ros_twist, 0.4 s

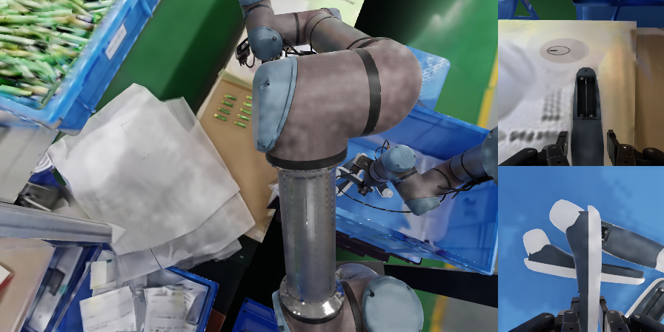R 344 83 -181, -2 -3 -100, 82 -57 0, 23. L 671 421 31, -11 -24 -96, -92 39 1, 46. Camera 103 494 903, 27 1 -96, 1 -100 -1

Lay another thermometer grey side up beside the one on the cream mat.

right_twist: {linear: {x: 0.001, y: 0.002, z: 0.156}, angular: {x: 0.00, y: 0.00, z: 0.00}}
right_gripper: {position: 0.000}
left_twist: {linear: {x: -0.082, y: -0.090, z: 0.214}, angular: {x: 0.00, y: 0.00, z: 0.00}}
left_gripper: {position: 0.046}
